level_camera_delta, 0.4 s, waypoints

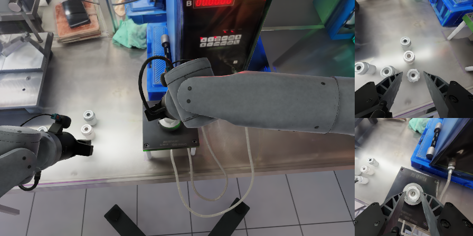R -21 563 341, -19 89 42, 91 0 42, 30. L -265 654 284, 10 87 48, 98 -1 -20, 46. Camera 715, 0 87 49, 100 0 0

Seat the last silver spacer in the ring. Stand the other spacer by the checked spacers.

R500501500500500500483 L501491500500500500501
